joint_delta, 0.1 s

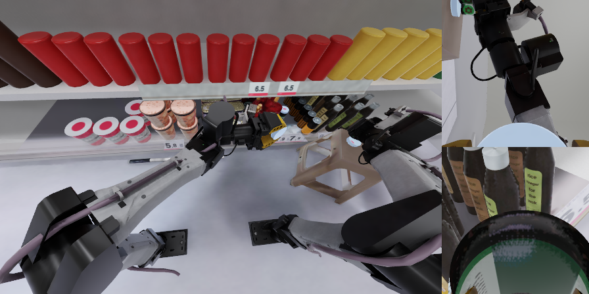R joints -50 88 63 1 -4 1, 317 -587 213, 65 -65 -40, -72 -69 -5, 44. L joints -42 97 67 32 47 -98, 275 -184 288, 2 -100 2, 10 2 99, 46. Camera 77 11 572, 48 -8 -87, -9 -100 4

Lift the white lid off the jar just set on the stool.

R491511490532522505489 L493504517512481465488
